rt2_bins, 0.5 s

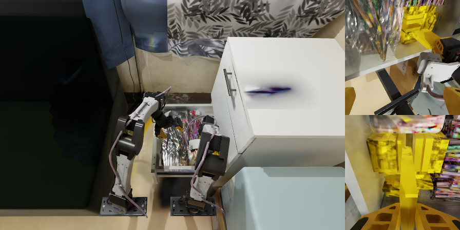R 279 -255 326, -2 -18 -98, 100 0 -2, 12. L 338 -64 417, -32 -55 -77, 14 -83 54, 90. Camera -117 -44 1299, 54 -2 -84, 0 -100 2

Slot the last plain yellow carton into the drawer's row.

0 128 128 128 128 128 128 255 128 128 128 128 128 128 10
